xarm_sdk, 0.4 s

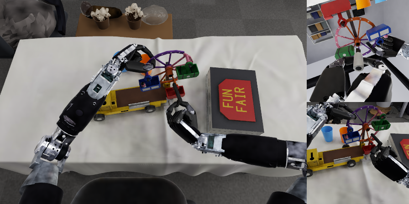R 386 -105 166, 97 20 15, -23 94 24, 9, tips 28 26 141, 16 57 138, 2 26 75, -14 30 76, -32 34 79. L 508 -31 233, 15 -95 -27, 99 16 -1, 5, tips -16 34 137, -5 64 133, 6 33 70, 22 35 69, 39 39 69. Camera 112 -23 772, 42 0 -91, -1 -100 0
right.set_servo_cartesian([386.5, -105.1, 166.5, 58.1, 73.3, 71.0])
right.set_gripper_position(74)
right.move_thumb(27.7, 26.1, 140.9)
right.move_index(15.9, 57.3, 138.5)
right.move_middle(1.8, 26.4, 74.8)
right.move_ring(-14.4, 29.6, 76.1)
right.move_little(-31.7, 33.7, 78.9)
left.set_servo_cartesian([508.1, -31.4, 232.6, -177.6, 74.3, 101.5])
left.set_gripper_position(38)
left.move_thumb(-15.7, 34.3, 136.9)
left.move_index(-4.8, 63.6, 133.2)
left.move_middle(5.7, 33.1, 69.6)
left.move_ring(22.1, 34.6, 68.6)
left.move_little(38.7, 38.7, 69.4)

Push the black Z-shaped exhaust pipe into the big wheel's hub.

right.set_servo_cartesian([394.4, -100.0, 163.4, 54.0, 71.1, 65.2])
right.set_gripper_position(0)
right.move_thumb(27.7, 25.9, 141.0)
right.move_middle(1.8, 26.4, 74.7)
left.set_servo_cartesian([508.5, -31.3, 232.8, -178.3, 74.1, 100.8])
left.set_gripper_position(19)
